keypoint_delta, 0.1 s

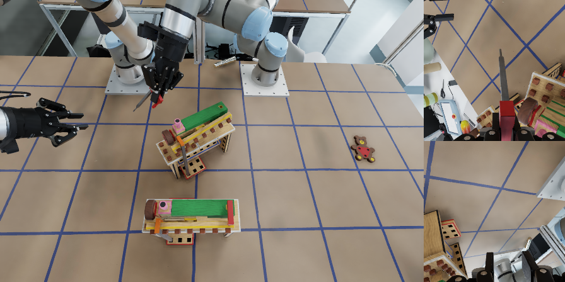R -376 507 350, 46 70 55, -45 -35 82, 34. L -136 430 383, -34 78 -52, 56 61 56, 13. Camera 809, 4 87 50, 100 -4 0

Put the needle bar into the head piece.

L507473501507499495519516509
